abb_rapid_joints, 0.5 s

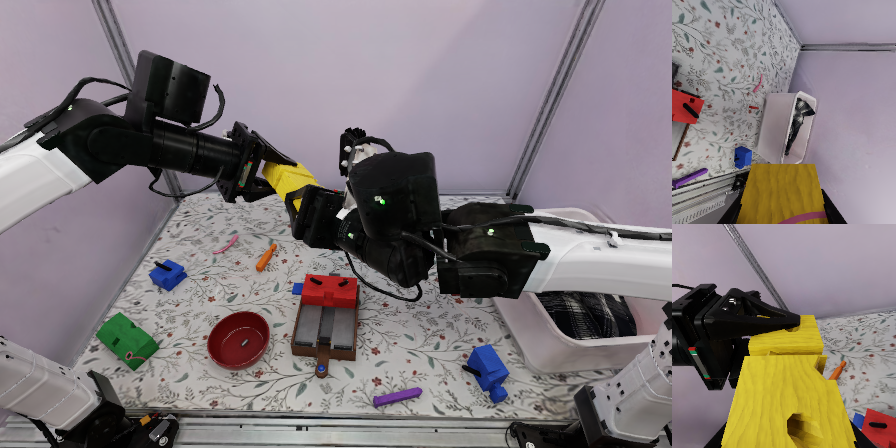R joints 79 94 91 -14 39 41, 187 54 384, 76 62 -20, 46 -73 -51, 60. L joints -41 81 96 -47 15 -82, 266 101 383, 45 -74 -50, 26 -43 87, 44. Camera -172 9 649, 77 2 -64, 2 -100 -1
T_ROB_R: MoveAbsJ [79.1,93.7,91.3,-13.7,39.0,41.4], vmax, fine, tool0;
T_ROB_R: g_MoveTo 59.9;
T_ROB_L: MoveAbsJ [-41.1,80.8,95.9,-46.9,14.9,-82.2], vmax, fine, tool0;
T_ROB_L: g_MoveTo 44.0;

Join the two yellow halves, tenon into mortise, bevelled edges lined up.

T_ROB_R: MoveAbsJ [78.6,94.1,91.8,-13.9,39.5,41.5], vmax, fine, tool0;
T_ROB_R: g_MoveTo 19.2;
T_ROB_L: MoveAbsJ [-43.6,79.2,93.9,-45.2,15.1,-81.8], vmax, fine, tool0;
T_ROB_L: g_MoveTo 0.0;
